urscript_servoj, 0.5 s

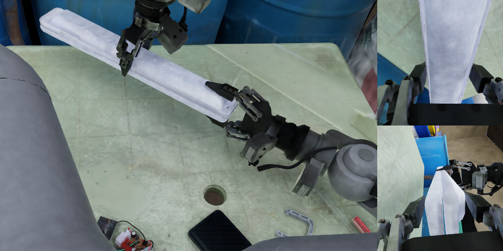R joints -51 54 -5 95 -58 21 8, 517 23 120, 58 81 0, 1 0 100, 67. L joints -40 -71 88 -66 -13 5 72, 617 157 109, 10 14 -98, -81 58 0, 59. Camera 0 197 700, 60 -18 -78, -11 -98 14
servoj([-0.8897, 0.9483, -0.0936, 1.6633, -1.0177, 0.3691, 0.1470]) # right
rq_move(60) # right
servoj([-0.7066, -1.2444, 1.5394, -1.1463, -0.2247, 0.0955, 1.2589]) # left
rq_move(83) # left

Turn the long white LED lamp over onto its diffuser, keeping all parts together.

servoj([-0.8567, 0.9822, -0.1091, 1.6393, -1.0269, 0.3627, 0.1232]) # right
rq_move(189) # right
servoj([-0.7332, -1.2556, 1.5915, -1.1490, -0.2714, 0.0892, 1.2292]) # left
rq_move(200) # left
